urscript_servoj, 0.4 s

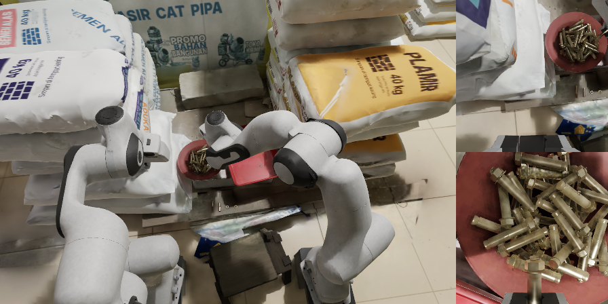R joints 33 36 6 -110 -11 150 -35, 499 79 191, 9 3 -100, 80 59 9, 9. L joints 7 -50 -6 -158 -5 111 52, 302 322 473, 5 0 -100, -3 -100 0, 17. Camera -152 43 1302, 50 -1 -87, -5 -100 -2
servoj([0.5674, 0.6207, 0.1059, -1.9246, -0.1911, 2.6184, -0.6034]) # right
rq_move(225) # right
servoj([0.1243, -0.8726, -0.1055, -2.7584, -0.0915, 1.9420, 0.9063]) # left
rq_move(198) # left

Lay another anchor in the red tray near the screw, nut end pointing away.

servoj([0.5599, 0.4634, -0.0160, -2.1828, 0.0893, 2.7336, -0.0116]) # right
rq_move(240) # right
rq_move(196) # left
